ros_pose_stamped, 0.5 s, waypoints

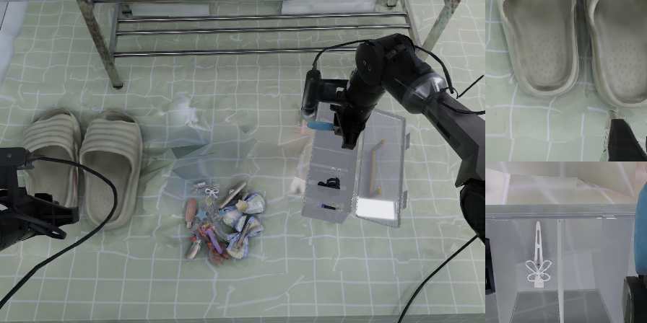R 427 -138 75, 11 4 -99, 98 -19 10, 7. L 237 336 168, 51 0 -86, 2 -100 1, 20. Camera 9 49 761, 45 0 -89, -1 -100 0
right_pose: {position: {x: 0.4265, y: -0.1376, z: 0.0747}, orientation: {x: 0.770, y: 0.636, z: 0.056, w: 0.019}}
right_gripper: {position: 0.0071}
left_pose: {position: {x: 0.2371, y: 0.3356, z: 0.1678}, orientation: {x: 0.965, y: 0.009, z: 0.262, w: 0.002}}
left_gripper: {position: 0.0201}

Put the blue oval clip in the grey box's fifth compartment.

right_pose: {position: {x: 0.4287, y: -0.1563, z: 0.0902}, orientation: {x: 0.777, y: 0.626, z: 0.064, w: 0.021}}
right_gripper: {position: 0.0025}
left_pose: {position: {x: 0.2371, y: 0.3356, z: 0.1681}, orientation: {x: 0.965, y: 0.008, z: 0.262, w: 0.001}}
left_gripper: {position: 0.0194}
